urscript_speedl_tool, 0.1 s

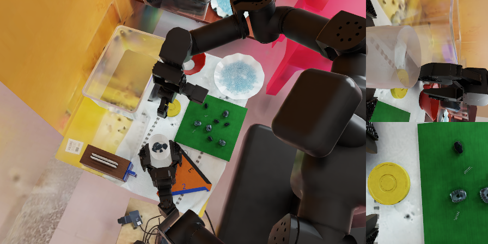R -44 1271 481, 0 100 -1, -41 -1 -91, 82. L -86 1277 339, -15 21 97, 99 0 15, 71. Camera 1317, 0 95 31, 100 0 0

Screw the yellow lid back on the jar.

speedl(in_tool([0.000, 0.000, 0.000, 0.00, 0.00, 0.00]), a=5) # right
rq_move(1) # right
speedl(in_tool([0.000, 0.000, 0.000, 0.00, 0.00, 0.00]), a=5) # left
rq_move(164) # left
